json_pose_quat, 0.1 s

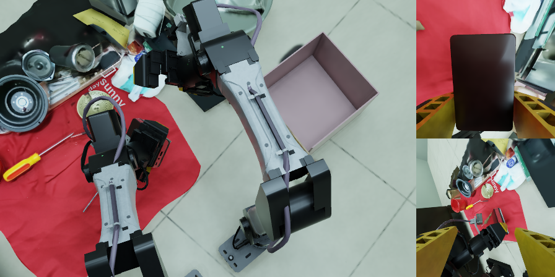R 343 -140 234, 48 43 -77, -38 -68 -62, 93. L 293 -59 77, 13 -51 -85, 30 -79 53, 69. Camera 1 30 1042, 23 -20 -95, -63 -77 1
{"right": {"position": [0.343, -0.140, 0.234], "rotation": [0.292, -0.900, 0.271, -0.178], "gripper": 0.093}, "left": {"position": [0.293, -0.059, 0.077], "rotation": [0.275, 0.947, 0.166, 0.020], "gripper": 0.069}}

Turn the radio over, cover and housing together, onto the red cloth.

{"right": {"position": [0.320, -0.163, 0.273], "rotation": [0.147, -0.946, 0.158, -0.241], "gripper": 0.094}, "left": {"position": [0.295, -0.042, 0.064], "rotation": [0.141, 0.982, 0.062, 0.111], "gripper": 0.056}}
